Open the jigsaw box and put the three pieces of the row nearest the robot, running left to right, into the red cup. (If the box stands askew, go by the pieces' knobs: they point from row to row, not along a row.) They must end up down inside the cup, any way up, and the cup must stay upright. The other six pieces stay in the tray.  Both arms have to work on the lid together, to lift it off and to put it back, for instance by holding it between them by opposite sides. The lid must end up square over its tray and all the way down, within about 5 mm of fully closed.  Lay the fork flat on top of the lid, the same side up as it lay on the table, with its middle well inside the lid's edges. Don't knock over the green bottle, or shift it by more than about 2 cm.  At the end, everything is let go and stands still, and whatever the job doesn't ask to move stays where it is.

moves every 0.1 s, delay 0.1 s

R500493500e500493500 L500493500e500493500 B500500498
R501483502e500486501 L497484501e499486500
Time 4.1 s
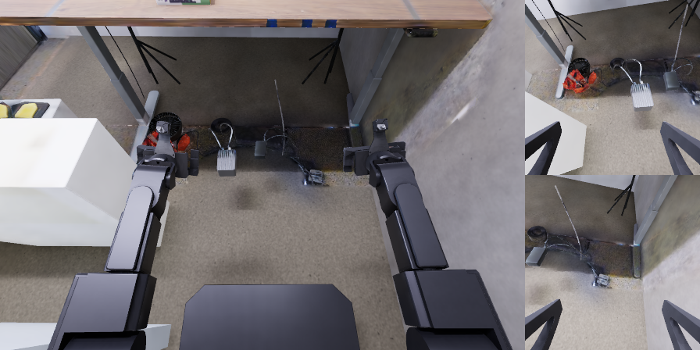C560 R578634348509556583599484501099e584607231 L445635348494557582599514497100e437607231

R500476502e499480502 L497476501e499479500
R500471502e499474501 L499472501e499474500
R501467502e500470501 L498468501e499469500
R501463501e500466501 L498464501e499465500
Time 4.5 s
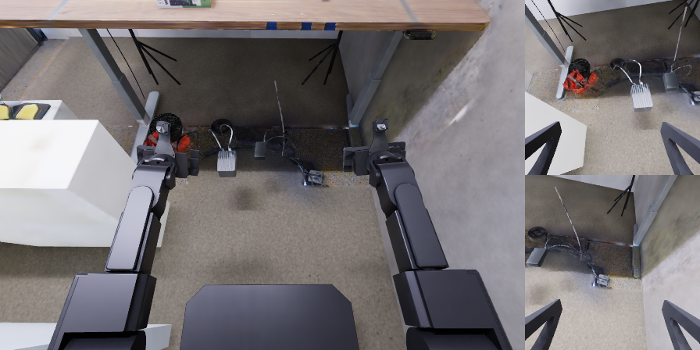C559 R574629351508556583599484502099e582603234 L442631349493558581599514498100e434603233

R500461501e499462500 L498461501e499462500
R499457502e499458501 L499456502e500458500
R500456502e499454501 L499455502e500454500
R501456502e499450501 L498455502e500450500
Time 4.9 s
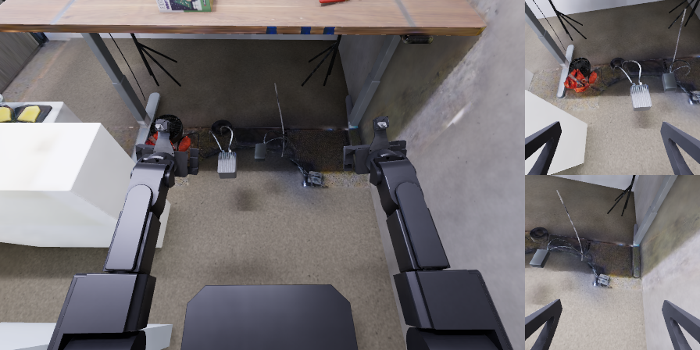C559 R571627350507557582599484503099e580603234 L439629348492559581599514499100e432603232

R501456503e497447500 L497456502e501446500
R500457503e496443500 L496455502e501442499
R500456502e495439500 L496456502e502439499
R501455503e494436499 L497455502e504435499
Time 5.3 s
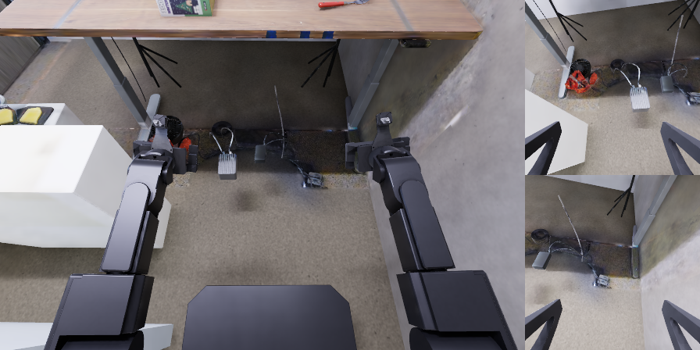C560 R573627348507557582599484502099e583605232 L442628346493559580599514499100e433606230

R501461503e492439499 L497461503e505438499
R500468504e491443499 L497467503e506442499
R501467503e491439499 L497466503e506438499
R501470503e491442499 L496470502e506441499
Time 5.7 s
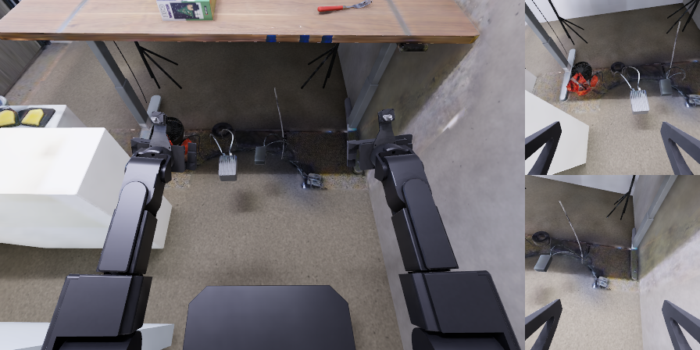C560 R569624348507556582599484503099e581604232 L438625346492558581599514499100e429604230

R500465503e491438499 L497466502e506437499
R501469503e491440499 L497469502e506440499
R500465503e491437499 L497464503e507436499
R500468503e491440499 L496467502e507439499
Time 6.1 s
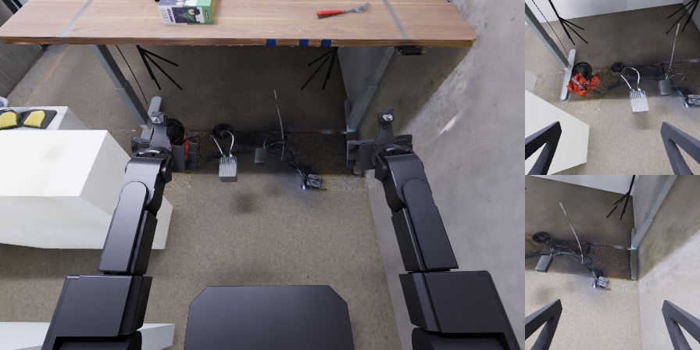C560 R568626351507557582599484503099e579606235 L436627349492559581599514499100e428606233

R500471503e491443499 L496470503e507442499
R500467503e491439499 L496466503e507438499
R500470502e491442499 L496470502e507441499
R500465503e491438499 L496465502e506437499
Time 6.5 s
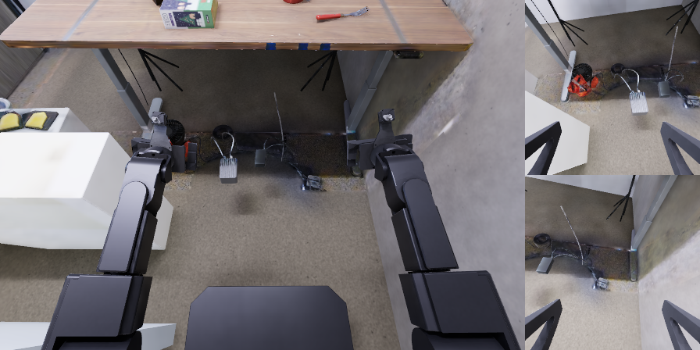C560 R571622346508556582599484502099e581602230 L440624345493558581599514498100e430603229

R500469503e491441499 L496469502e507440499
R500465503e491437499 L496464503e507436499
R500468503e491440499 L496468502e507439499
R500471504e491443499 L496470503e507442499
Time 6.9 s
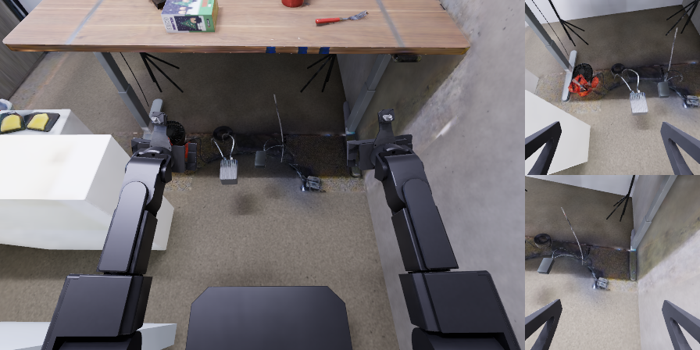C560 R572624349508557582599484501099e581604233 L441625348494559581599514498100e430604233

R500467503e491439499 L496466503e507438499
R500469502e491442499 L496470502e507441499
R500465503e491438499 L496465502e507437499
R500470503e491441499 L496469502e507440499
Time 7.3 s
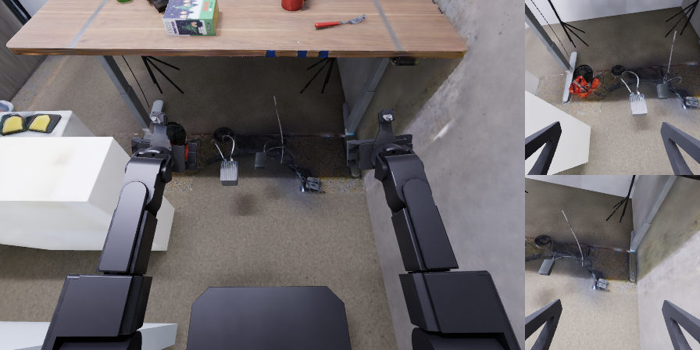C560 R569627348508557582599484502099e579607232 L438628346493559581599514498100e428607231

R500465503e491437499 L496464503e507436499
R500468503e491440499 L496468502e507439499
R500471503e491443499 L496470503e507442499
R501467503e491439499 L496466503e507438499
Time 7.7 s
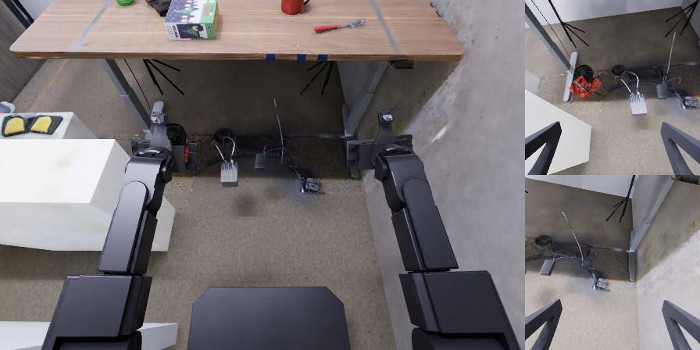C560 R574625348508557582599484502099e585606232 L443627346493558581599514498100e433606230

R501470502e491442499 L496470502e507441499
R501469503e491441499 L496469502e507440499
R501473503e491444499 L495472502e507443499
R501474503e491447499 L496474502e507446499
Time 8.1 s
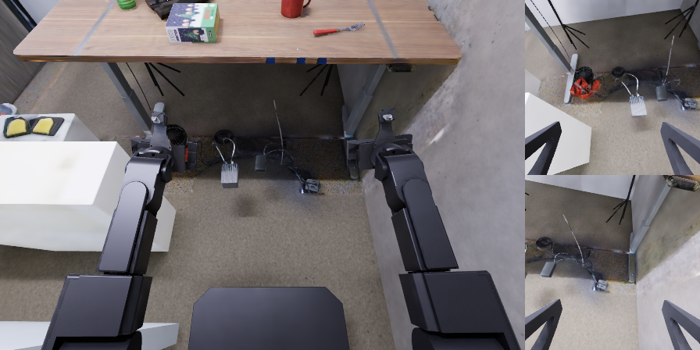C560 R569624348508556583599484502099e579605232 L438626346494558581599514498100e428605231

R501478502e491450499 L496477502e507449499
R502480502e492453499 L497481501e507452499
R501481501e492455499 L497483500e506455499
R501481501e492458499 L496483500e505458499
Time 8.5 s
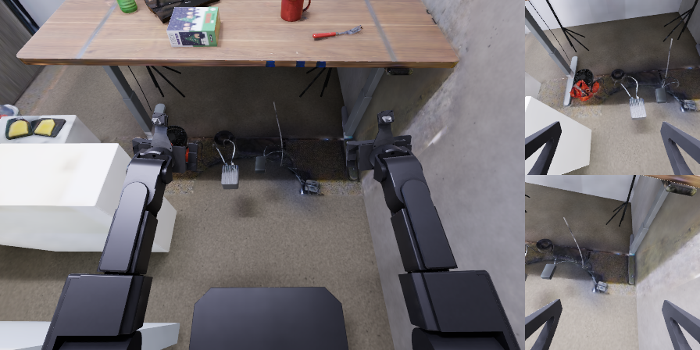C560 R566626347507556583599484502099e576605231 L434627345494557582599514498100e425605229

R500481501e492461499 L497483500e506461499
R501482501e493464499 L498483500e506464499
R501483501e495467499 L498483500e504466499
R501483500e496469500 L500484500e504469499
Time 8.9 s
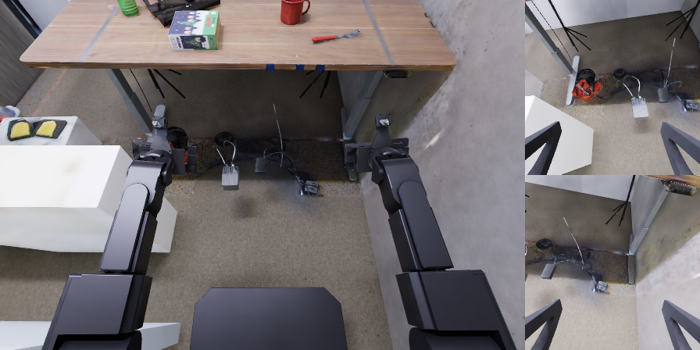C560 R576628352508556583599484501099e584604235 L442629351493557582599515498100e434604234

R500482500e497472500 L501484500e504472499
R500482500e497475500 L502484500e504475499
R500484500e498478500 L503483500e504478500
R500485500e499480500 L504484500e503481499
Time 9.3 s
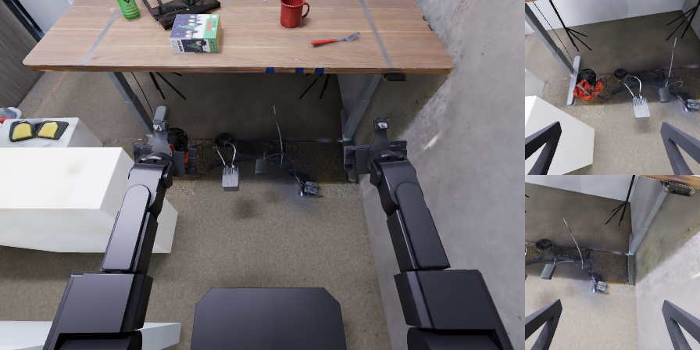C560 R569632353508556583599484502099e577606236 L435633351493557582599515498100e428606235

R500486500e499483500 L501485500e502484500
R500488500e499486500 L501488500e501486500
R500491500e499489500 L501491500e501489500
R499494500 L501494501
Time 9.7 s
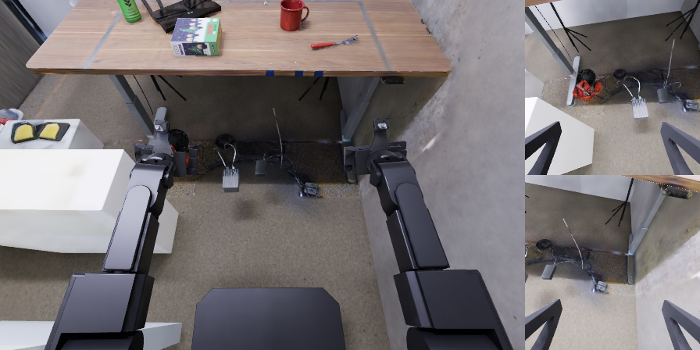C560 R571634349509556582599484500099e578608232 L438635349494558582599515497100e429608233

R499496501 L502495501
R499498501 L501497501
R500498501 L501498501
R499498501 L501498501
L501498501
L501498501
hold
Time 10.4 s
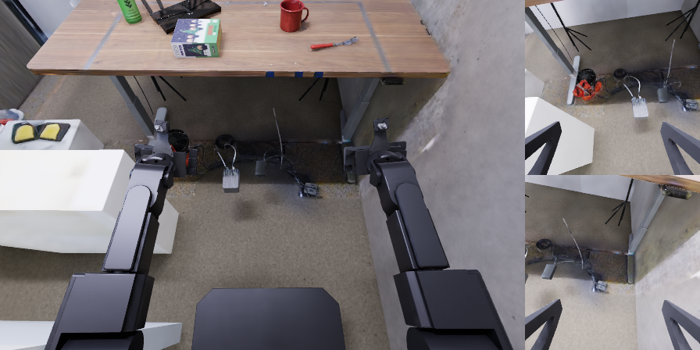C560 R572632347508556582599484502099e579606231 L438633346493558581599515498100e431606230

hold
B505502500
B509503500
B514504500
B518505500
B519506500
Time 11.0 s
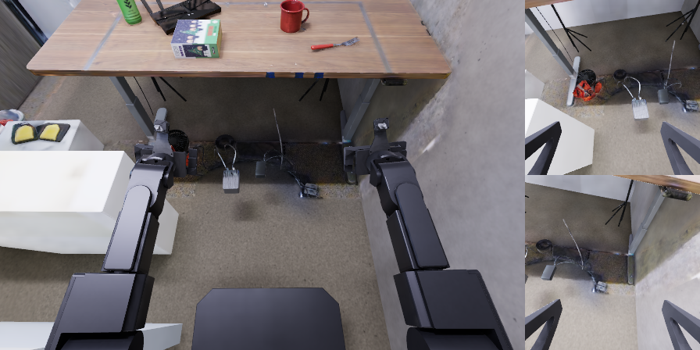C560 R573631353508556582599484502099e581605237 L439632351492558581599515499100e432605235

B520506500
B520506500
B520506500
B520506500
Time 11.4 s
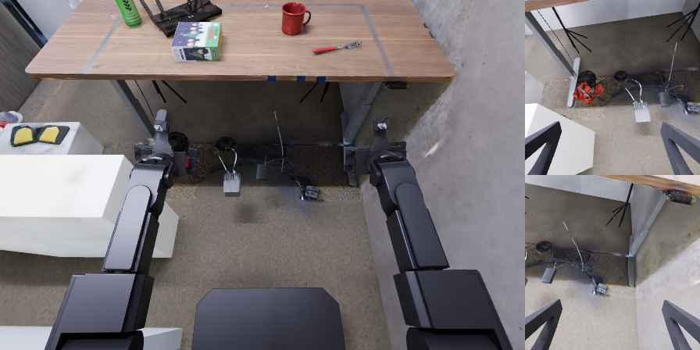C560 R572633348508556582599484501099e579607232 L439634348493557582599515498100e431606231

B519506500
B519506500
B519506500
B519506500
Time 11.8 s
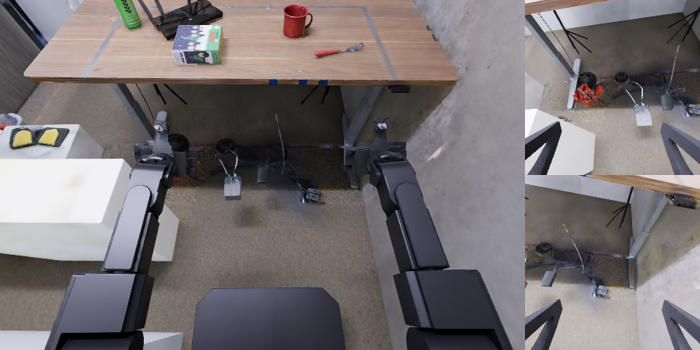C560 R574633349508556582599484502099e582607232 L440634347493557581599515498100e433607231

B519506500
B519506500
B519506500
B519507500
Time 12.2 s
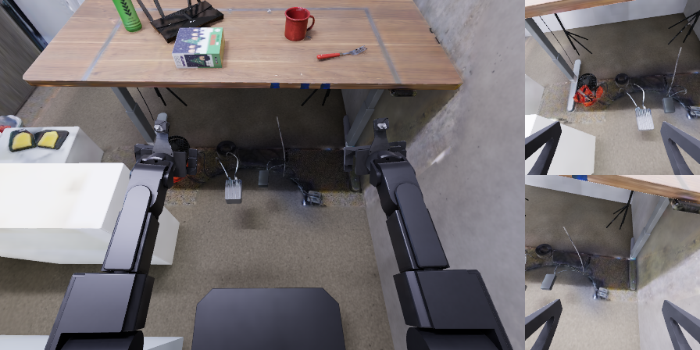C560 R571633351507556583599484503099e581607235 L438634347491557581599515500100e432606231

B520507500
B520507500
B520506500
B520506500
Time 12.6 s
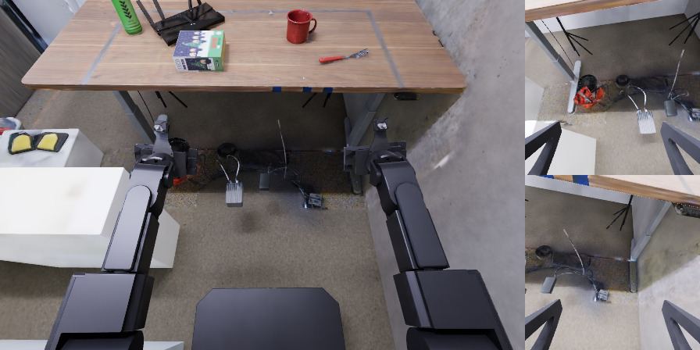C560 R570633353508556582599484502099e578607236 L437634351492557581599515499100e430607234

B519506500
B519506500
B519506500
B519506500
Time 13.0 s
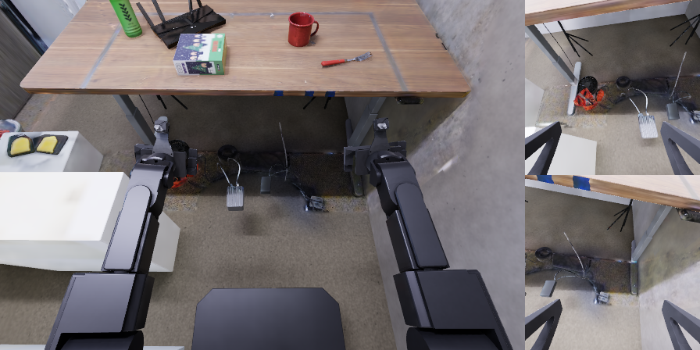C560 R572632350508556582599484501099e580606233 L439633348493557581599515498100e432606232

B519506500
B519506500
B519506500
B520506500
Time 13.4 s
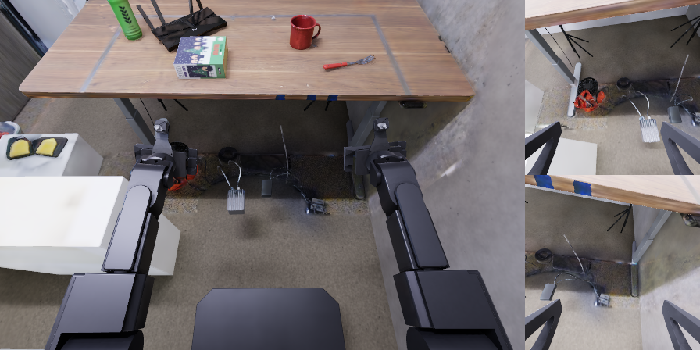C560 R566633351507556582599484503099e576607234 L433634348492557581599515500100e427607231

B520506500
B520506500
B520506500
B519506500
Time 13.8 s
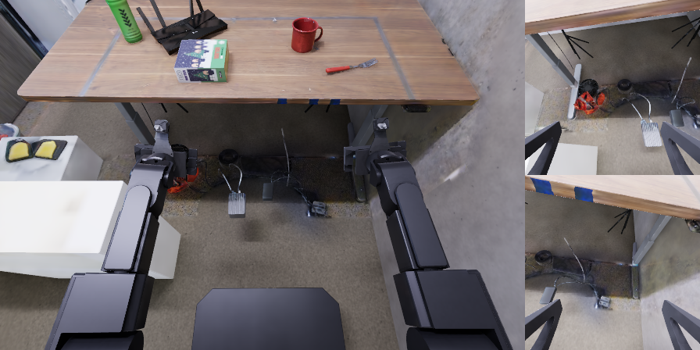C559 R570626354507556582599484502099e579600237 L436627351492557581599515499100e430599235

B519507500
B519507500
B519507500
B519506500
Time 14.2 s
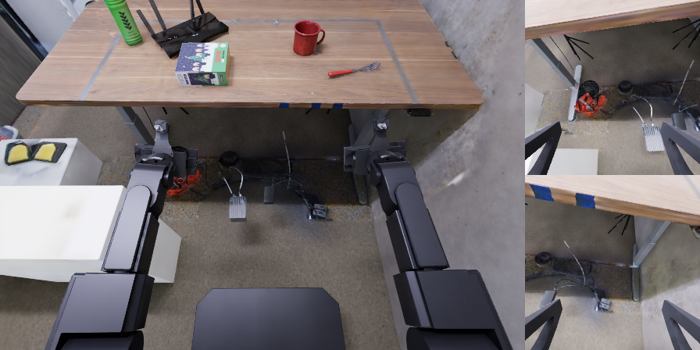C560 R574632354507556582599484502099e583606237 L441633351492557581599515499100e435606235

B519506500
B519506500
B519506500
B515505500
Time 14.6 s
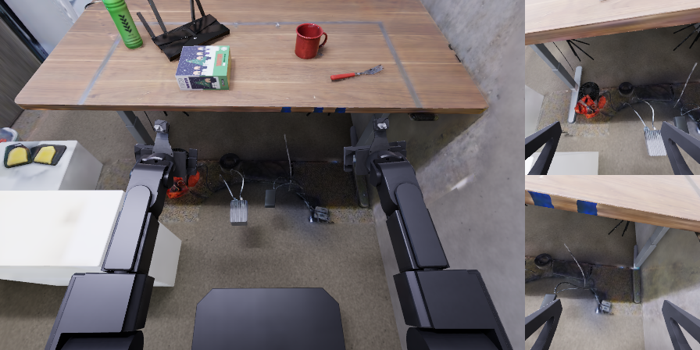C560 R572633348508556582599484501099e580607231 L439634346493557582599515498100e431607230

B510504500
B506502500
hold
hold
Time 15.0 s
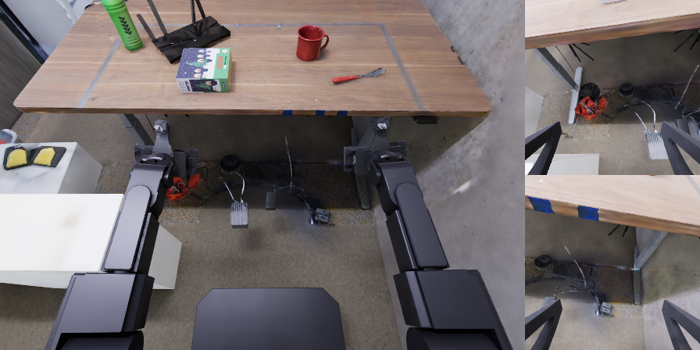C560 R572633349508556582599484502099e580607232 L439634348493557581599515498100e431606231

hold
hold
R496489496496499502460 L503489496496501498460
R492479492493499504460 L506479493493501496460
R484456489490498508460 L511452491491502493460
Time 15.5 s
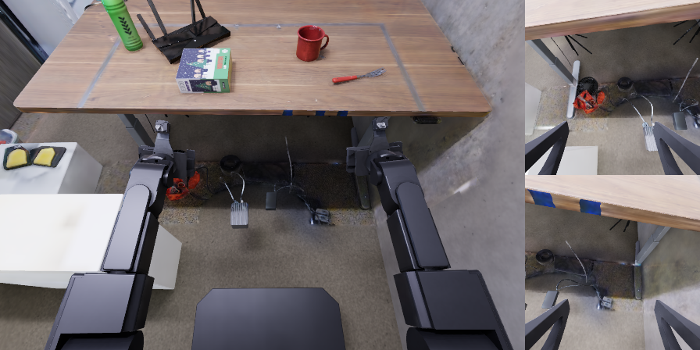C560 R570631347506562578599486504063e580607234 L441633345495564576599512497064e431606232

R480444484486497511460 L514438486487503490460
R477425487487497512460 L515418490489503490460
R475421485485497513470 L516413489488502489469
R475425488488497513490 L516419490490502490489
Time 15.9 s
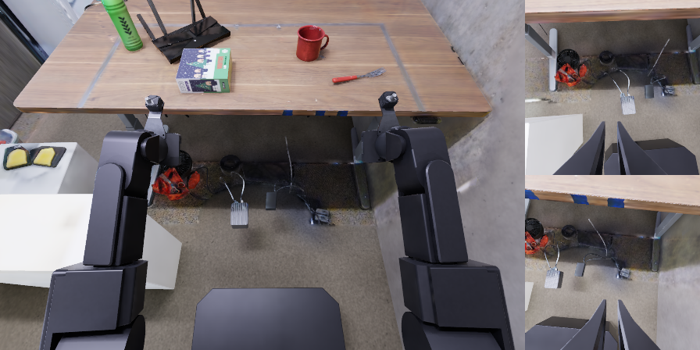C560 R561610337491584554599504509000e587600243 L447611336509584553600494492000e423600241

R478434488489498511500 L515429490490502491500e373409566
R500460483489494495500e623396564 L497453487491507505500e380401556
R500470485491495496500e569416547 L494463488493505504500e427417541
R491486490496494498500 L504480493498505502500
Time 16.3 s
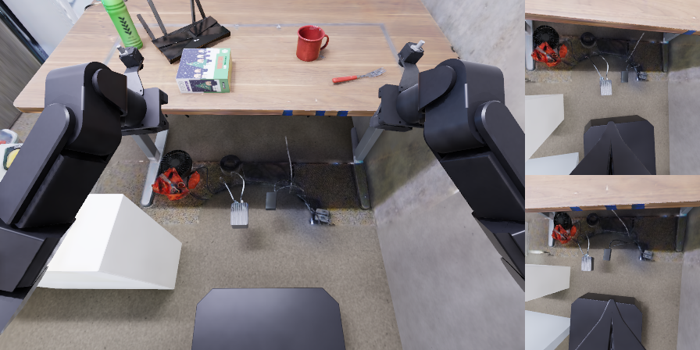C560 R556590335480588544598519506000e612580262 L450591334520588542598481495000e399581258

R493500494498497500500 L509496495500504501500
R500507496 L503502497
R501506497 L502501498
R501506497 L502501497
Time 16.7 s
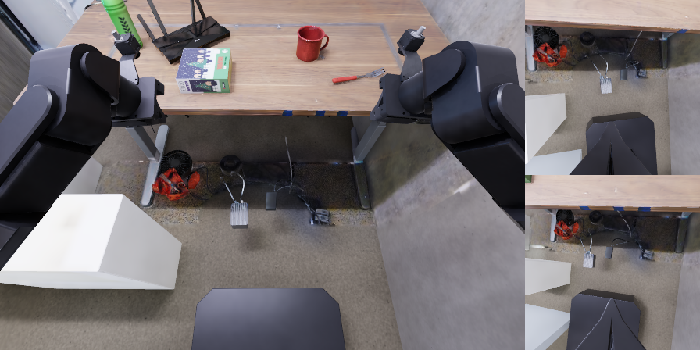C560 R554587334479588543598518509000e617572267 L451588333520589541598481493000e393573262

R501506496 L502501497
R501506497 L502501498
R501504498 L501501499
hold
hold
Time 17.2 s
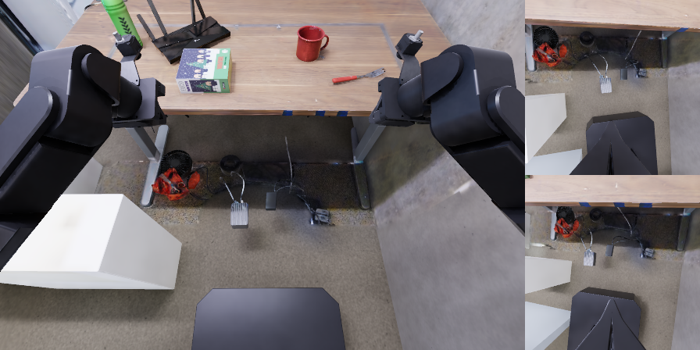C560 R554588333479588541598519509000e617572267 L452588333520589541598481492000e393573262

hold
B505502502
B510503504
B515504505
B518505505
B520505507
B520506507
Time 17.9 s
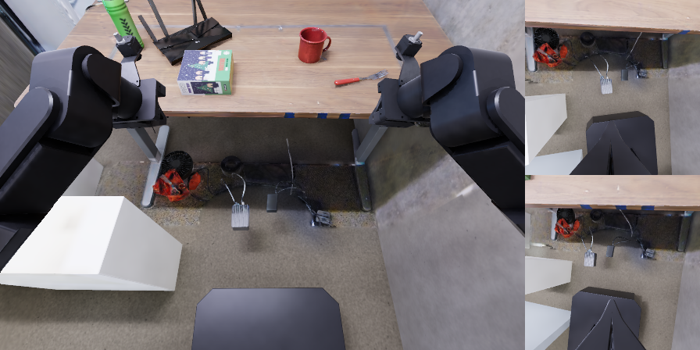C560 R552586333478589541598519510000e616571268 L450586332520589541598481493000e392571260

B520506507
B520506507
B520505507
B519505507
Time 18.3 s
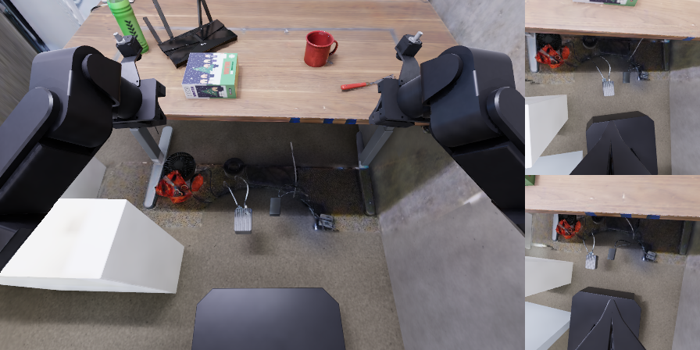C561 R547591332479589541598519510000e610575266 L445591332520589541598481492000e386575261

B519505507
B519505507
B519505506
B520505507
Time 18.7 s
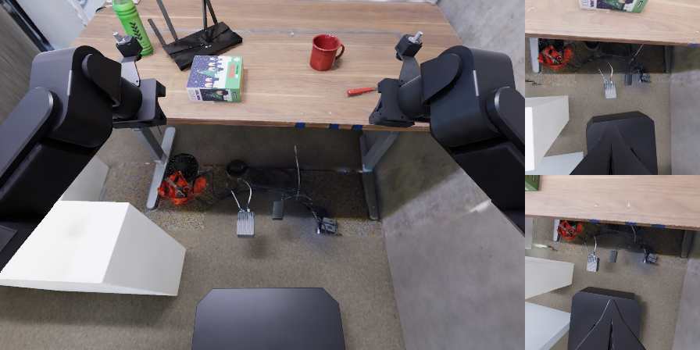C560 R552587333479589541598519509000e615572267 L450587333520589541598481492000e391572262

B520505507
B520505507
B520506507
B520506507
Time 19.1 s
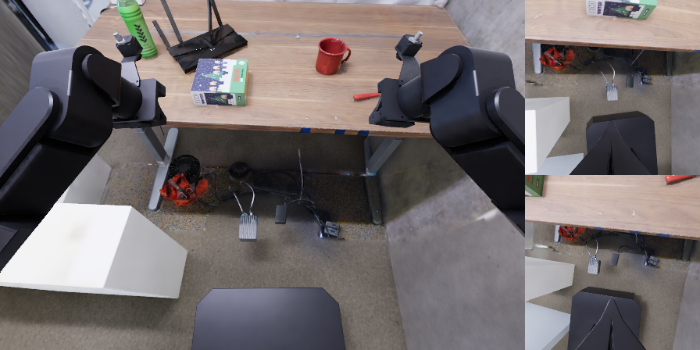C560 R551588335478589541598519510000e615572269 L449588333520589541598481493000e391572262

B520506506
B520505507
B520505507
B519505507
